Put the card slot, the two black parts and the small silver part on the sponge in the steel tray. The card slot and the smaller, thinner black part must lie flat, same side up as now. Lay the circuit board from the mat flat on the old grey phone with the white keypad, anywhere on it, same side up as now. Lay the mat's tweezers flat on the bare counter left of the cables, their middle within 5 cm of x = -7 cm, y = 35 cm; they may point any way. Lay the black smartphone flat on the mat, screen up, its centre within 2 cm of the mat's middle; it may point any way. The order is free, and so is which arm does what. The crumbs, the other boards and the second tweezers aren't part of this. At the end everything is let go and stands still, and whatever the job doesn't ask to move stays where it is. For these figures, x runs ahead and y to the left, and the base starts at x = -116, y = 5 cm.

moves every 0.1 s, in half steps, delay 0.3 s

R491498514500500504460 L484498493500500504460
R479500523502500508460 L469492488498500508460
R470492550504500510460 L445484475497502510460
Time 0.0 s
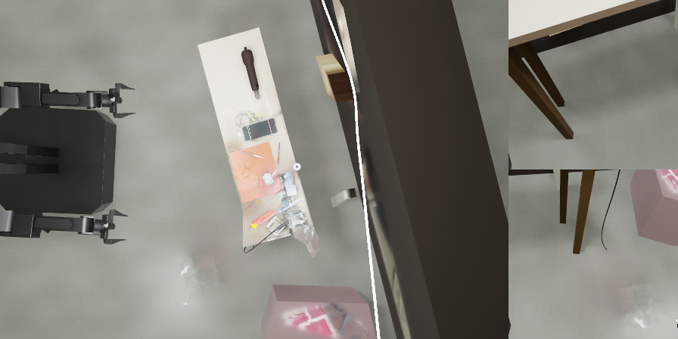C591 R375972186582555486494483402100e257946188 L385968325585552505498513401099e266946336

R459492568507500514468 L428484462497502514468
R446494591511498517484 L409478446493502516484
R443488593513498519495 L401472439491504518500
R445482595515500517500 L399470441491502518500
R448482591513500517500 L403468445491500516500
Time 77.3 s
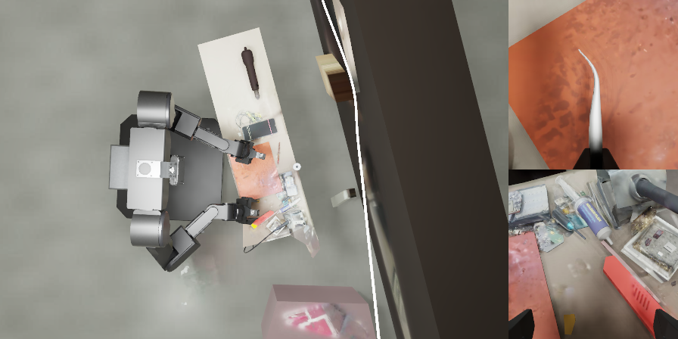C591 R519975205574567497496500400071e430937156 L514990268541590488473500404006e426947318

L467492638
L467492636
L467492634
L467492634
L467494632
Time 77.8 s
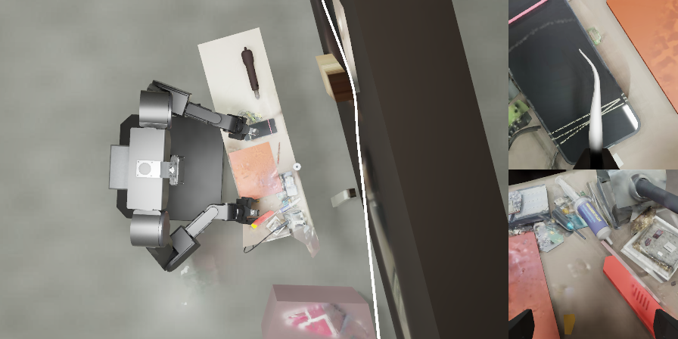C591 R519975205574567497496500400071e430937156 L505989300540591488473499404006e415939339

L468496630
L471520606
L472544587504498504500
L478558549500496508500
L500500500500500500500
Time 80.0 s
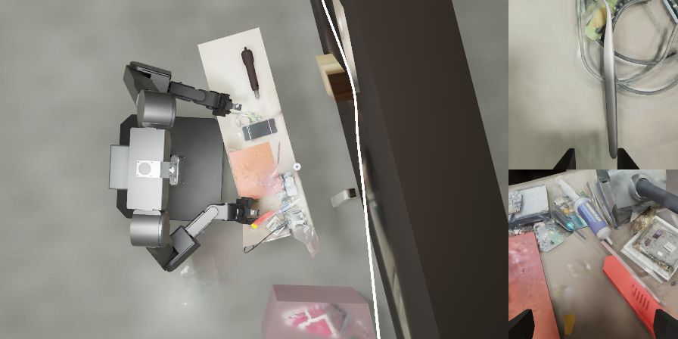C591 R519975205574567497496500400071e430937156 L489996320541591491478500402024e399929351

L501504484
L501504484
L501502488
L504500496
hold
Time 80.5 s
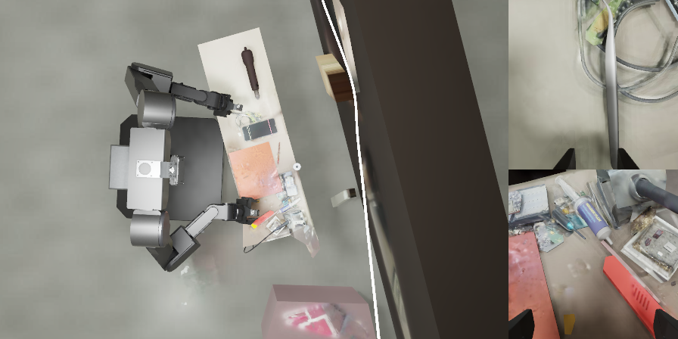C591 R519975205574567497496500400071e430937156 L489997319541591491479500402024e400930350

hold
hold
hold
hold
hold
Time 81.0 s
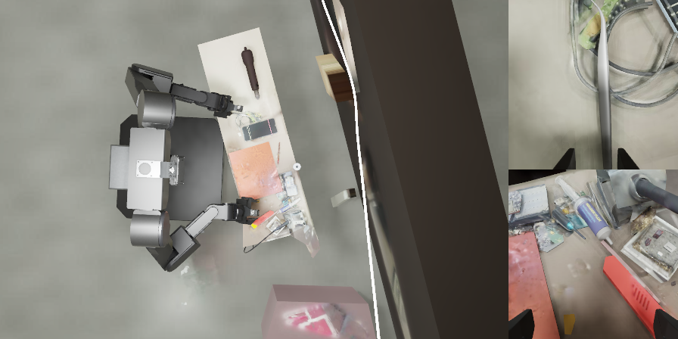C591 R519975205574567497496500400071e430937156 L490997319541591491479500402024e401931349

L504502498
L508504496
L512506493
L512506493
L510506496
L508508496
L508510496
L506510496
L506510498
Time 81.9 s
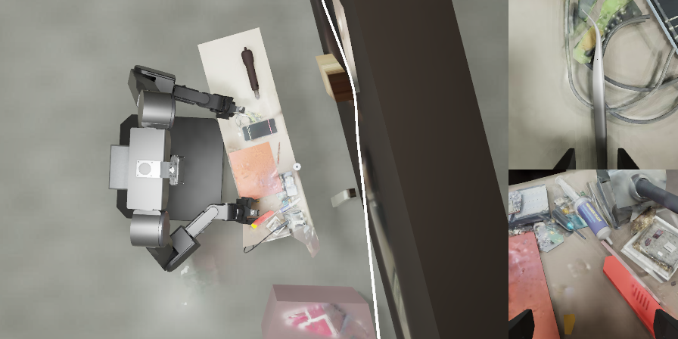C591 R519975205574567497496500400071e430937156 L493998317541591491479500402024e403932348

L506510500
L504510500
L502510500
L500510500
L500508500
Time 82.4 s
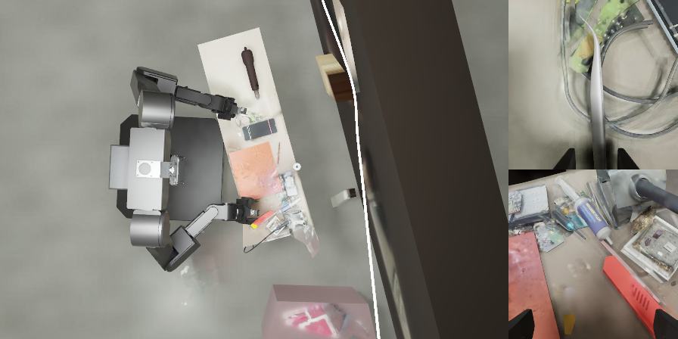C591 R519975205574567497496500400071e430937156 L494999317541591491479500402024e404933347

L500506500
L500506500
L500500500
hold
hold
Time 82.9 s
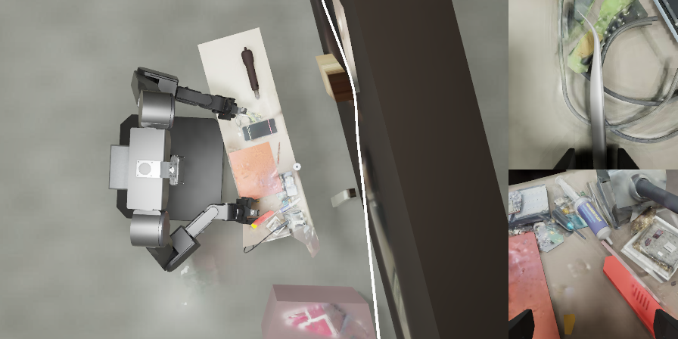C591 R519975205574567497496500400071e430937156 L494999317541591491479500402024e405934347

hold
L502500500500500500476
L500500500500500500476
L500500498500500500490
L500500500500500500494
L500500500500500500494
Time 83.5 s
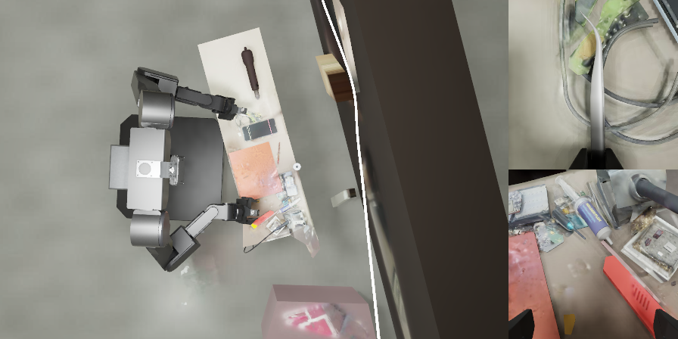C591 R519975205574567497496500400071e430937156 L494999317541591491479500402006e405934347

L500500500500500500494
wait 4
L500488500
L500476500
L497462516
L500450532
L491462567
L487478601
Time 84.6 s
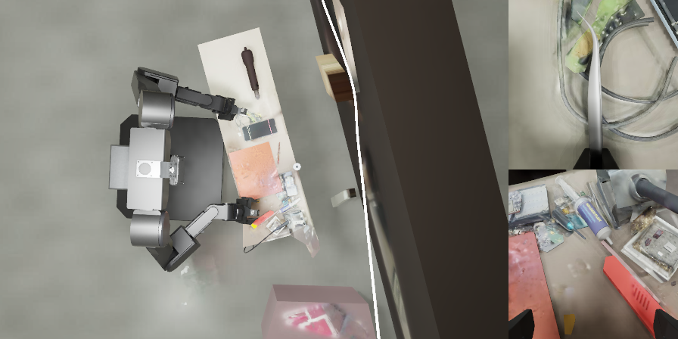C591 R519975205574567497496500400071e430937156 L494999316540591490479499402006e404932348

L485492605508502500494
L486500591506500500494
L485514565
L487524551506498504494
L492524534
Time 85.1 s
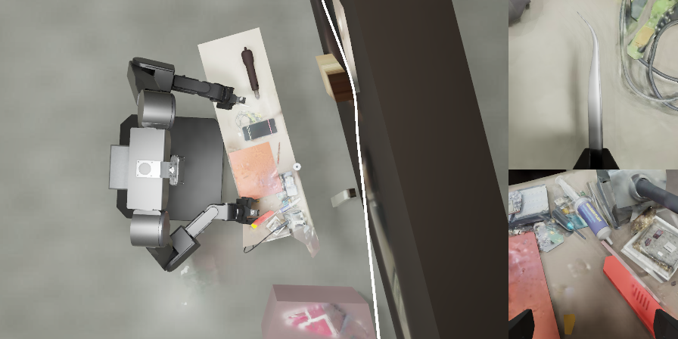C591 R519975205574567497496500400071e430937156 L493995330543590488477498403006e402927355

L495518524
L497512520
L499508516
L503504514
L505502512
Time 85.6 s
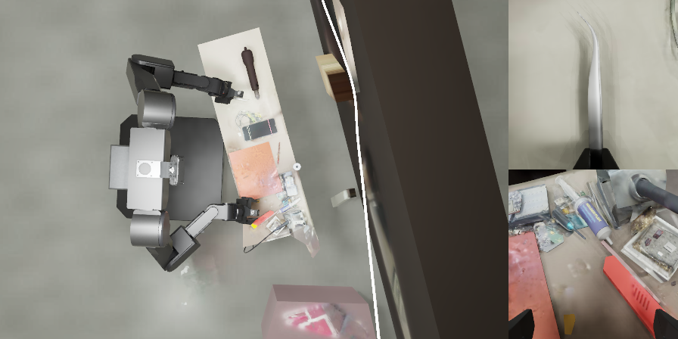C591 R519975205574567497496500400071e430937156 L490999335541591490479499402006e402925357

L506498510
L504498510
L503498512502502500514
L501498512502502500514
L501498512502500500511
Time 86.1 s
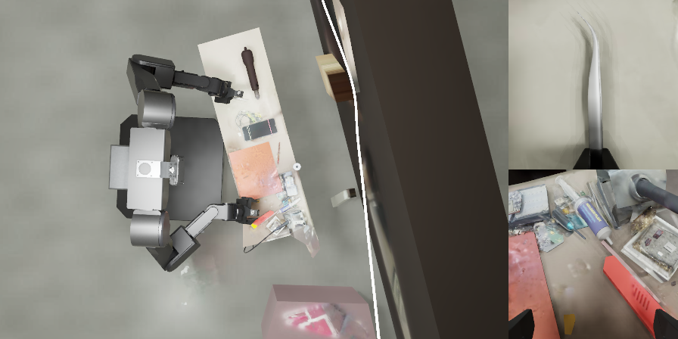C591 R519975205574567497496500400071e430937156 L491999335541591490479499402006e402925357

L501500518
L501498516
L501500516
L501500512
L500500508
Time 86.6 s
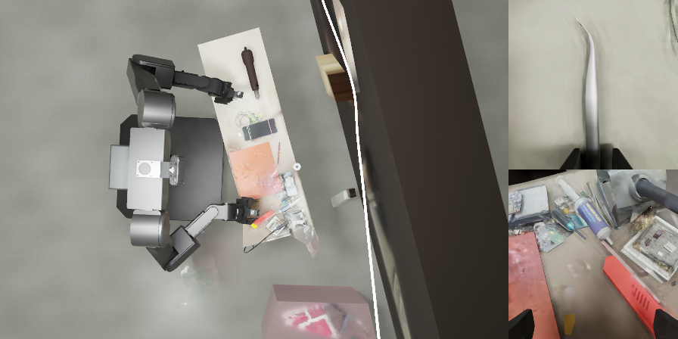C591 R519975205574567497496500400071e430937156 L491999335541590489478498402018e402925357

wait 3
L500496502
L498494502
L498488502
L498482498
L504460492498502498540
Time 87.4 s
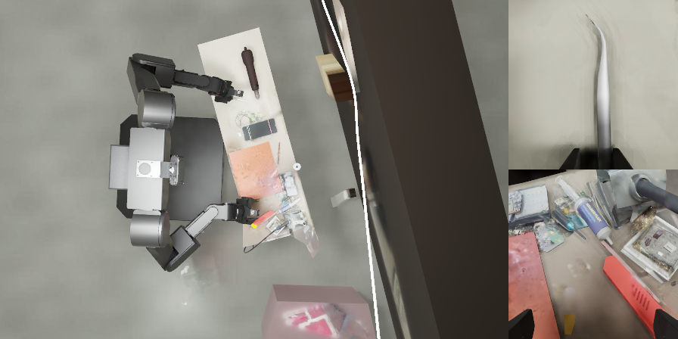C591 R519975205574567497496500400071e430937156 L491999337541591490478500402018e402924358

L505444486498502496540
L524434457498492496540
L538434426498484498530
L562440379494476494518
L578446346488470493506
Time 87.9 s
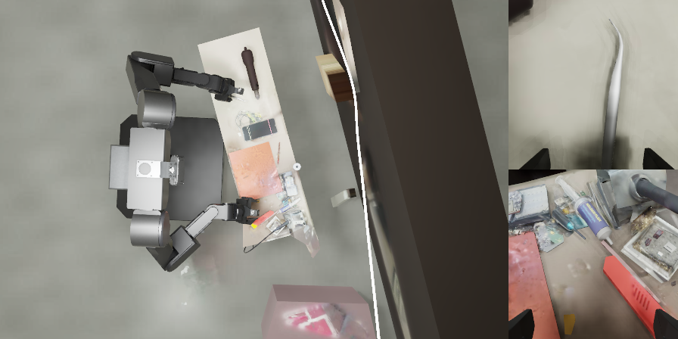C591 R519975205574567497496500400071e430937156 L490996339537593496482503402065e403926356

L580452332486472495500
L575452348490472496500
L568456367488474495500
L556462377488478497500
L541478404492482500500
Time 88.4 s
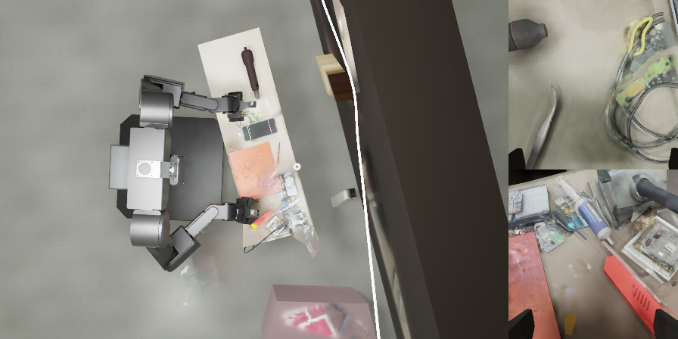C591 R519975205574567497496500400071e430937156 L505986316534594509512505401083e413940336

L538492416492486500500
L523508447494492500500
L514518465494500500500
L503514482
L503502480
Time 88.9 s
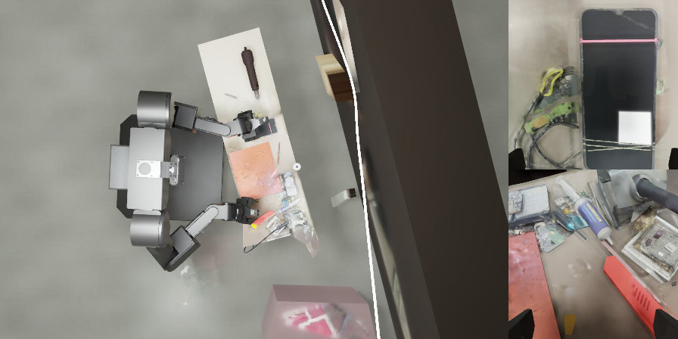C591 R519975205574567497496500400071e430937156 L516982298533594512528502404083e426948317

L505492480494500498500
L505490480494500496500
L505492480494500496500
L503492478494500498500
L501492480
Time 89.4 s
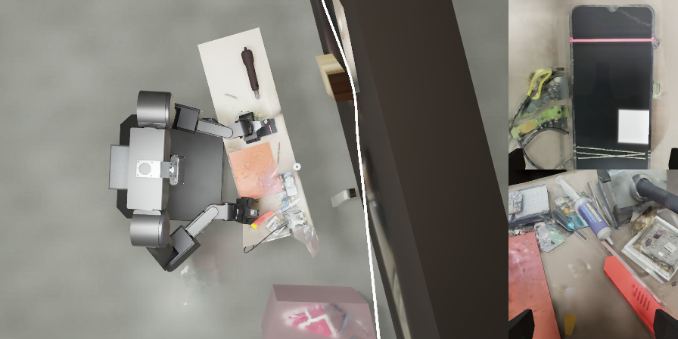C591 R519975205574567497496500400071e430937156 L516985298532594513528503404083e428948315

L503492488
L502494496
L502494498
L502494498
L502496498
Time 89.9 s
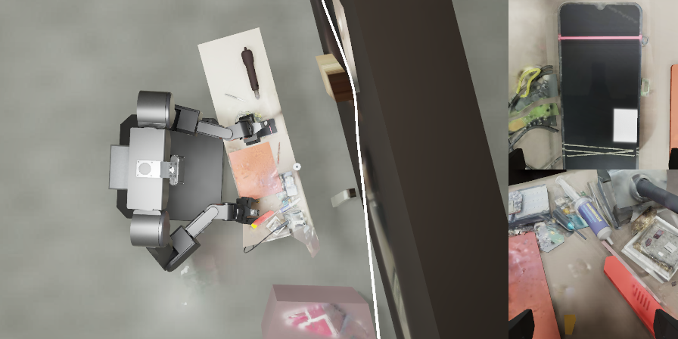C591 R519975205574567497496500400071e430937156 L516985296532594511528501404083e428949314

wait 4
L506508502
L512518501
L518536503
L520554507
L515562511500500506500
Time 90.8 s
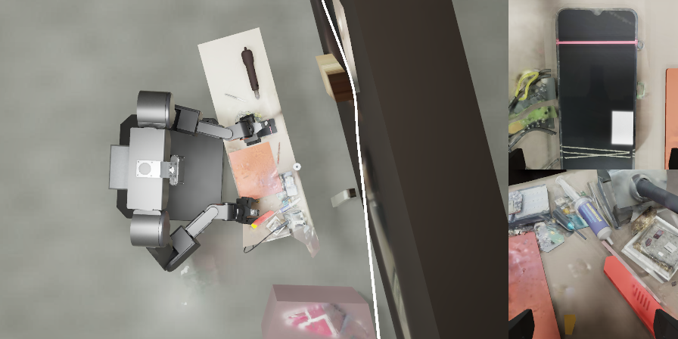C591 R519975205574567497496500400071e430937156 L518984295535593510528500404083e429949313

L508556510500500506500
L500546510502498508500
L498540506500498506500
L500534504
L496532506e508498510
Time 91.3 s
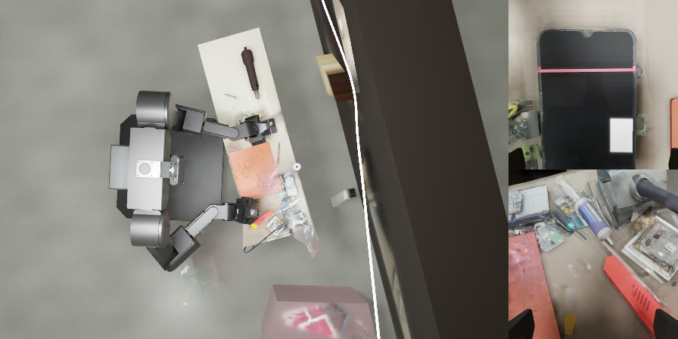C591 R519975205574567497496500400071e430937156 L523994296535593510527500404083e433949313

L494522506e509498512
L499520512
L499522512
L495522514
L495520512
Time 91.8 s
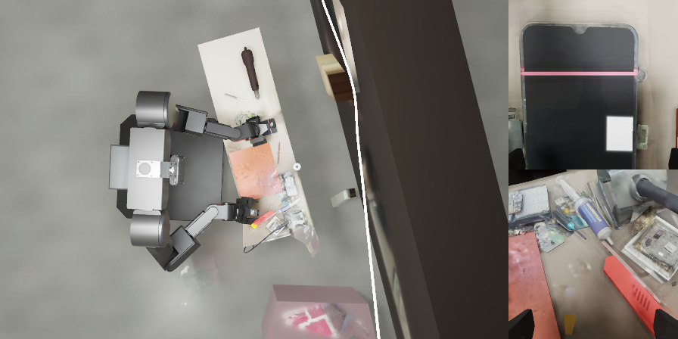C591 R519975205574567497496500400071e430937156 L524997295535593508528498404083e434949313

L495520512
L495520514
L495518514
L495514514
L495512514
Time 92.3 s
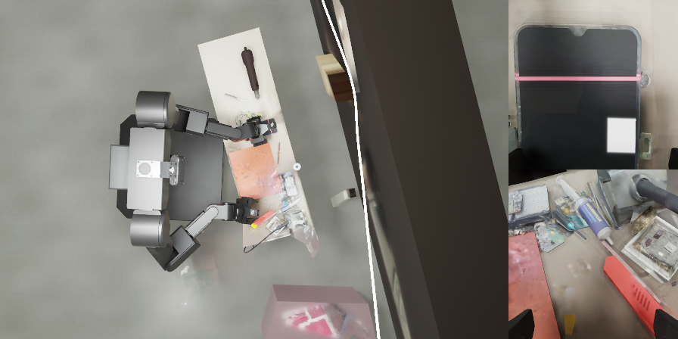C591 R519975205574567497496500400071e430937156 L525999295534594508528498404083e435949312

L493512512
L495512512
L495512514504500504476
L492512510502500504476
L492512510502500504488
L492510510
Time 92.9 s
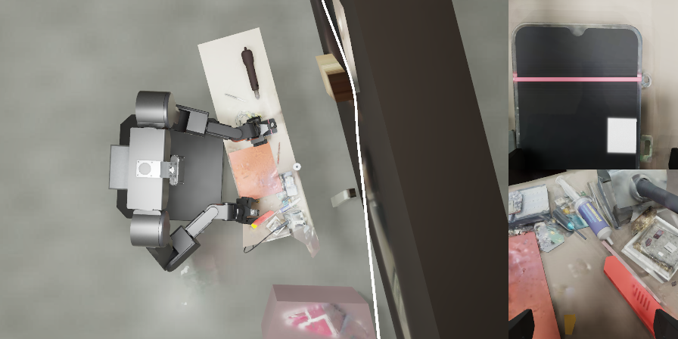C591 R519975205574567497496500400071e430937156 L525999295534594508528498404071e435948313

L492510510
L492508510
L494506508
L494506508
L494506508
L494506508
L494506508
L494506506
L494506506
L494506506
L496500506
L496494504
L496490502502500500538
L500484500502500498538
L500484498500502498522
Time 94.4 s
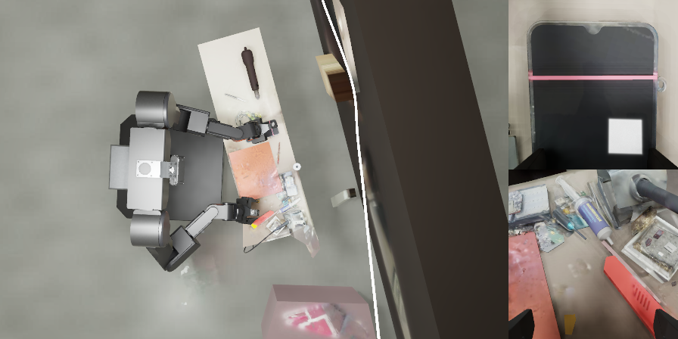C591 R519975205574567497496500400071e430937156 L525999296534594509528499404058e436948313

L502484498
L504486500
L504486500
L504486500
L504486500
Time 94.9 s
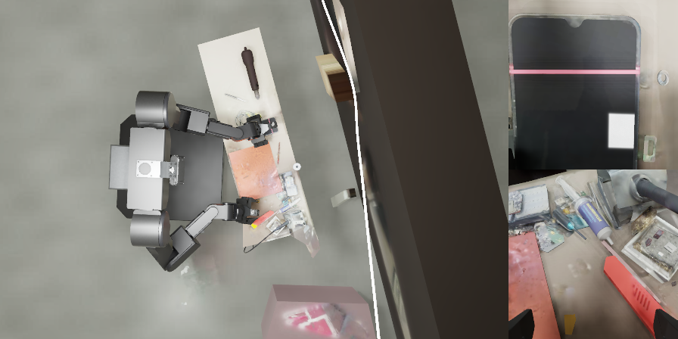C591 R519975205574567497496500400071e430937156 L525999295532594508528499404095e436948313

L504486500
L502488500
L500494500
hold
hold
hold
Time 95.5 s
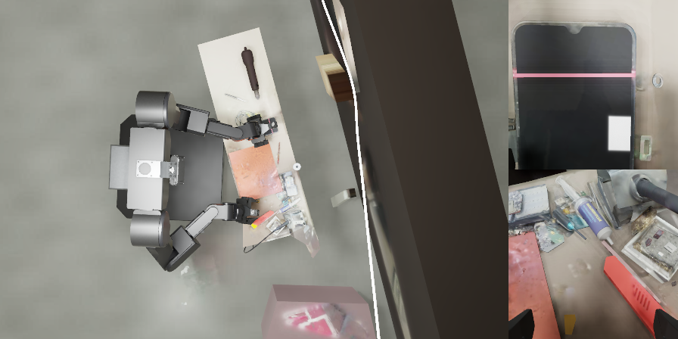C591 R519975205574567497496500400071e430937156 L525999295533594508528499404095e436948313

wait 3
L500500504
L500500510
L501500512
L501502512500498500500
L498504508
L498508506
L498512504
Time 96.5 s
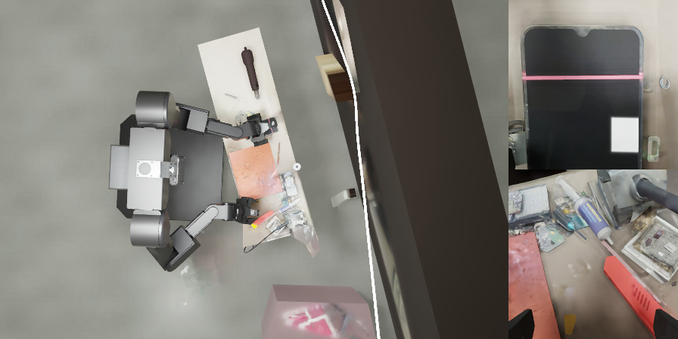C591 R519975205574567497496500400071e430937156 L525998297534594509527500404095e436948314

L498514504
L496518502
L494520502
L494520502498496504500
L496516500
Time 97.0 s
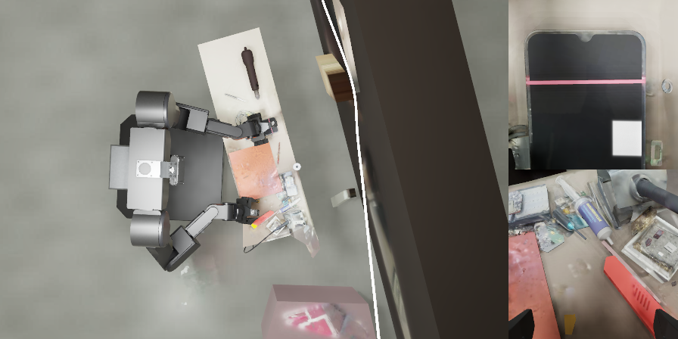C591 R519975205574567497496500400071e430937156 L526999297536593510526500404095e435948315

L496514498
L498510498
L498508496
L498508496
L498508496
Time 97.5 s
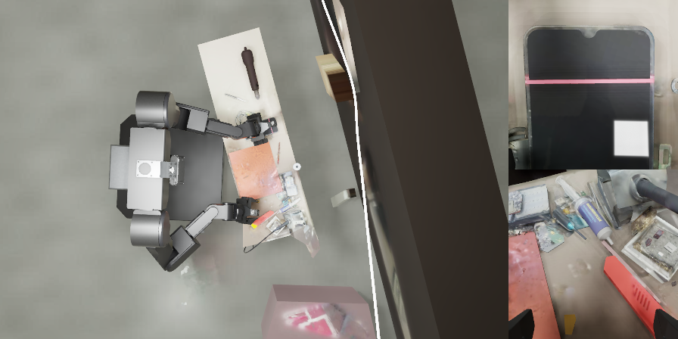C591 R519975205574567497496500400071e430937156 L525999298535593510527501404095e435948315

L500506496
L502502496
hold
hold
hold
L500502498
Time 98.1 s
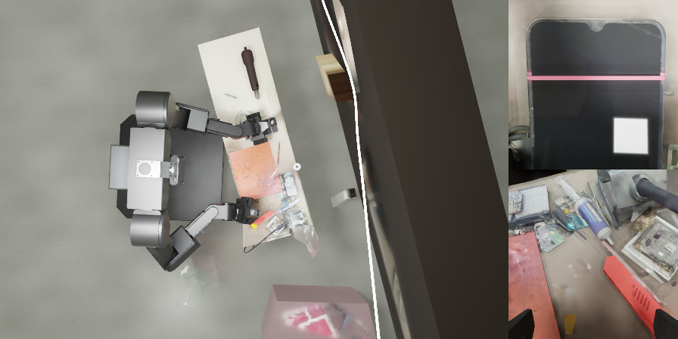C591 R519975205574567497496500400071e430937156 L525999299533594510528501404095e435948315

L500504498
L500504498
L498504496
L498504496
L498504496
L498504496498502502464
L498504496498500502464
L500500500500500500479
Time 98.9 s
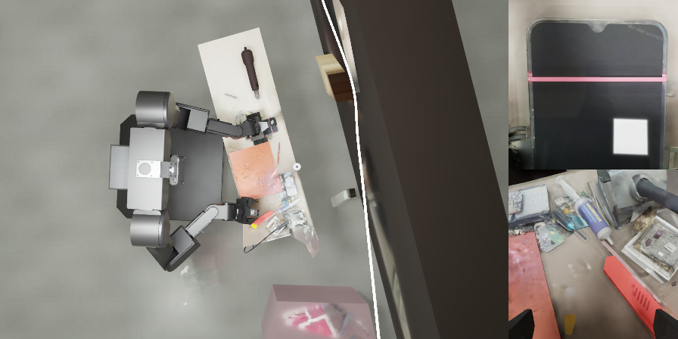C591 R519975205574567497496500400071e430937156 L525999299534594510528501404095e435948315

L500500500500500500489
L500500498500500500489
L500500500500500500489
L500488500
L498474498
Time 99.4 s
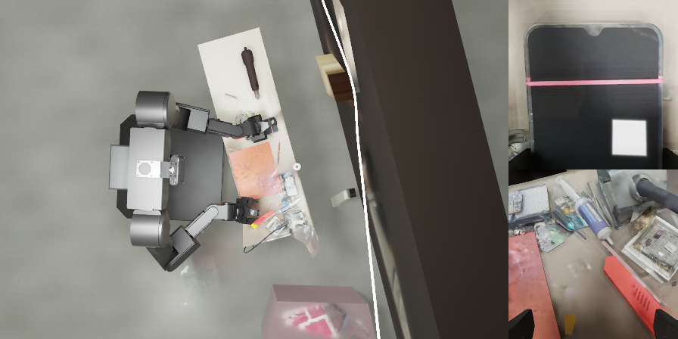C591 R519975205574567497496500400071e430937156 L525999299534593510528500404072e436948315

L501456482
L504442468502502494490
L504452422500506492490
L498470384498506492490
L491486352496508496490
L487490350498508498490e518500427
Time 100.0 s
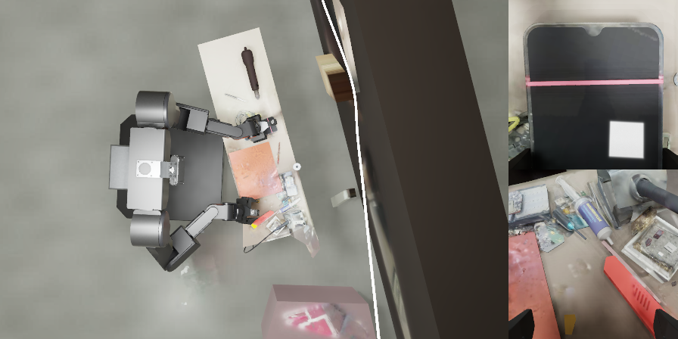C591 R519975205574567497496500400071e430937156 L524996296533594512530502405072e436948311

L485496363498506500490e525496437
L494494374502508498490
L505486388500506494490
L503486392498506496490
L501500430e537492480
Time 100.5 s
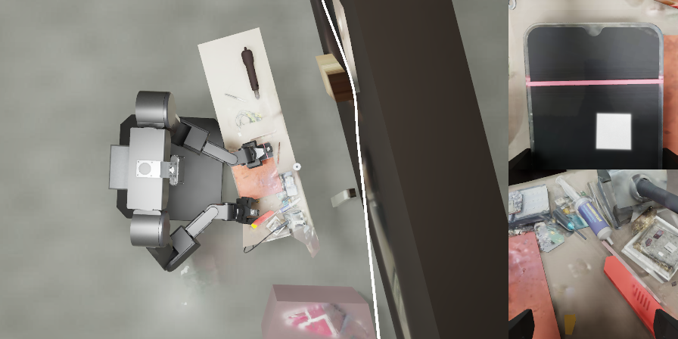C591 R519975205574567497496500400071e430937156 L519996264532594511528501404072e438949296

L506512454e542494502
L515512483506510494490
L512518509504502496490
L507516512
L507510512e527498525
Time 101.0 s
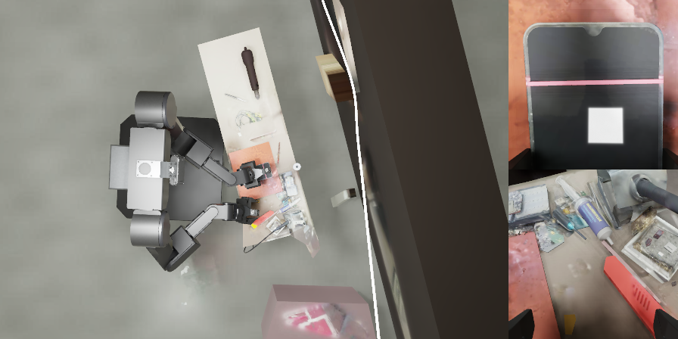C591 R519975205574567497496500400071e430937156 L518997245534594507525498403072e444947287

L506504508e533498528
L517500515508506496490
L511502511
L506502510
L504502510
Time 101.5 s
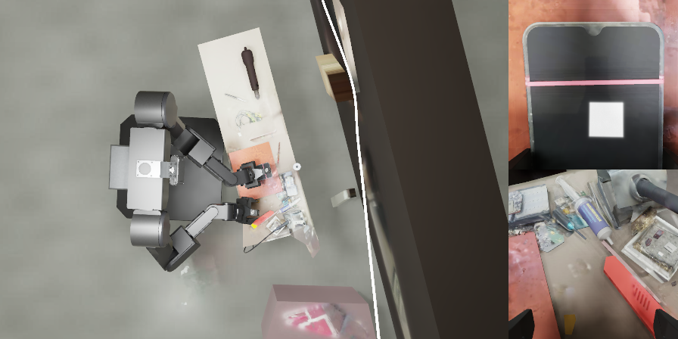C591 R519975205574567497496500400071e430937156 L518999245533594507525498403072e447947289

L504500510
L504500510
L504500510
L504500510502500498519
L504500510502500498519
L500500506502500500513
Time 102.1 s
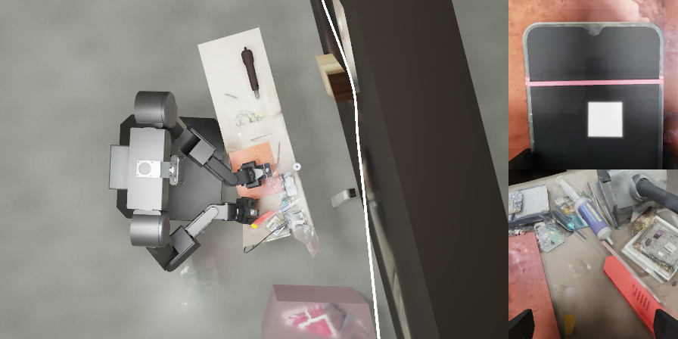C591 R519975205574567497496500400071e430937156 L519999246534594507525499403072e448947289

hold
L502498494
L502498494
L500498496
L500496494
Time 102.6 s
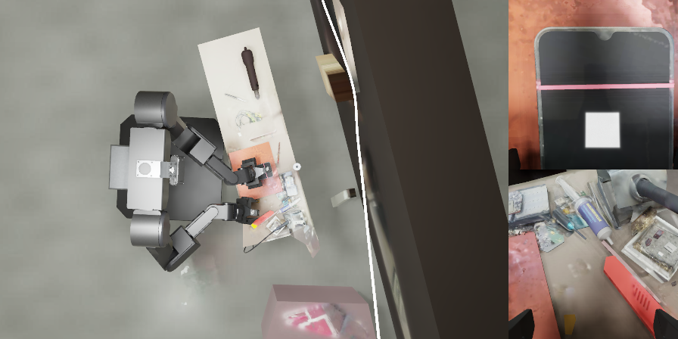C591 R519975205574567497496500400071e430937156 L519999247534594509525500403089e448947290

L500496494
L500496494
L502498496
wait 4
L500496500
L498492500
L498488500
L500484498e517498519
L502464500498502496500e524498531
L510450510500506494500
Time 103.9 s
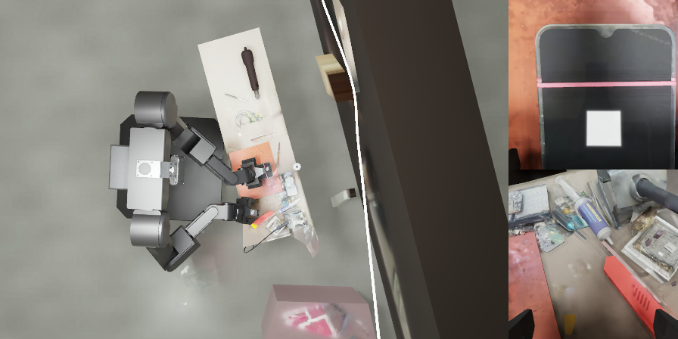C591 R519975205574567497496500400071e430937156 L518999247533594509525501403089e449947291

L500430532501514486500
L480418537501524484500
L468412546499526480500
L456422544499528482500
L458432534499524486500e482494583
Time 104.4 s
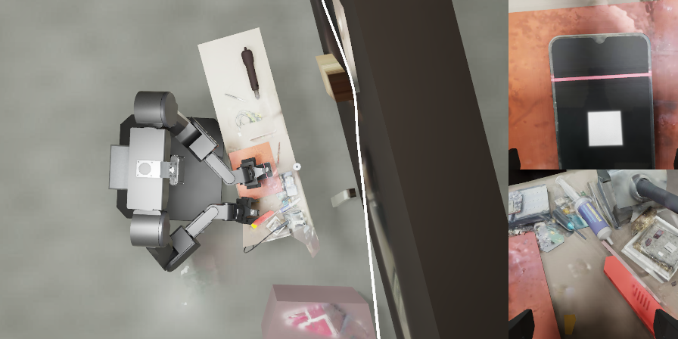C591 R519975205574567497496500400071e430937156 L518987249539592506516500401089e451946300

L467438530497520488500
L477454519498516490500
L481468517498510492500
L483488511
L486496509
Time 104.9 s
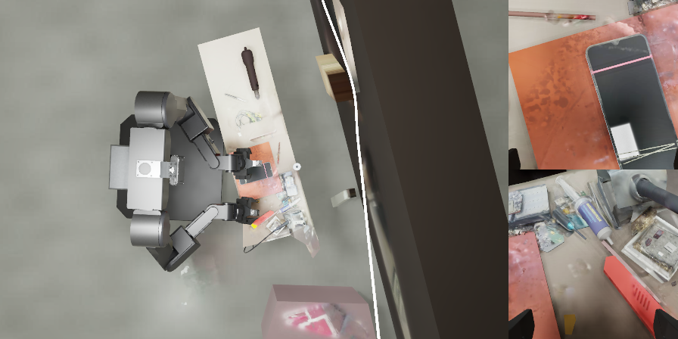C591 R519975205574567497496500400071e430937156 L511972257550587498497499400089e449946317

L490502506
L490502506
L490502506
L490502508
L492504506
L496502504
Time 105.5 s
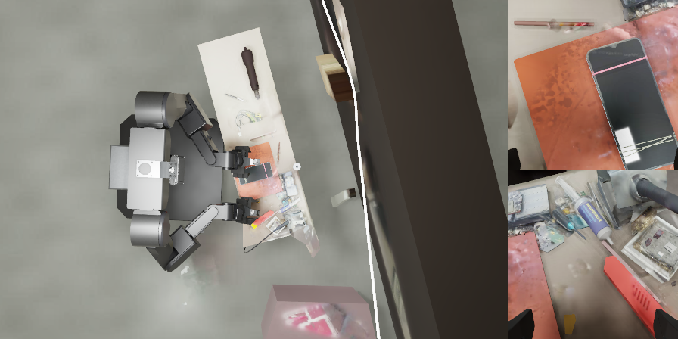C591 R519975205574567497496500400071e430937156 L510970258551586496495498400089e448945320

hold
hold
hold
hold
hold
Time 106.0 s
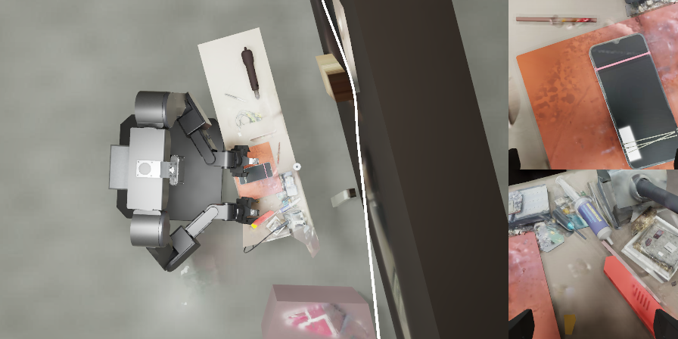C591 R519975205574567497496500400071e430937156 L509970259551586496495499400089e448945321

hold
hold
hold
hold
hold
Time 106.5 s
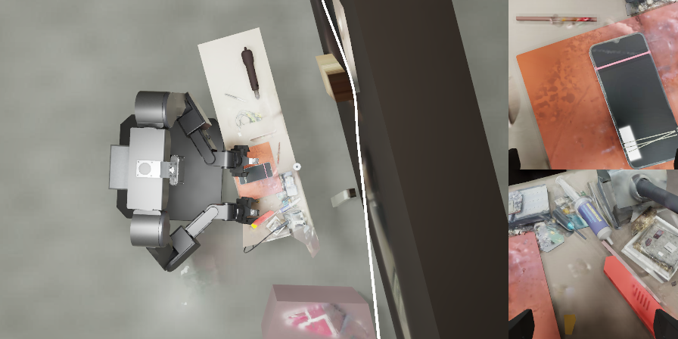C591 R519975205574567497496500400071e430937156 L509970259551586496495499400089e447945321

hold
hold
hold
hold
hold
